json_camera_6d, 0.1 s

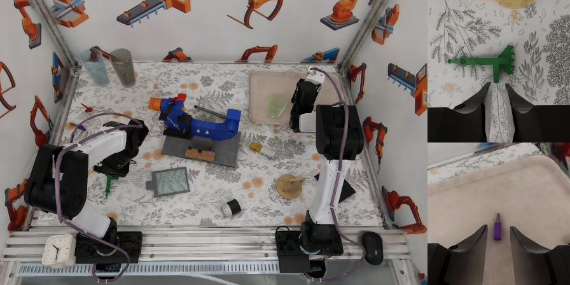R 357 -195 1145, 39 -64 67, 91 36 -19, 28. L -330 99 978, -63 38 68, -5 -89 45, 16. Camera 954, 2 -49 -87
{"right": {"position": [0.357, -0.195, 1.145], "rotation": [0.124, -0.682, -0.721, 0.913, 0.362, -0.185], "gripper": 0.028}, "left": {"position": [-0.330, 0.099, 0.978], "rotation": [-0.777, -0.248, -0.578, -0.052, -0.890, 0.452], "gripper": 0.016}}

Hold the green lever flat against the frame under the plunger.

{"right": {"position": [0.357, -0.195, 1.145], "rotation": [0.124, -0.682, -0.721, 0.913, 0.362, -0.185], "gripper": 0.028}, "left": {"position": [-0.332, 0.106, 0.992], "rotation": [-0.776, -0.246, -0.580, -0.043, -0.898, 0.437], "gripper": 0.016}}
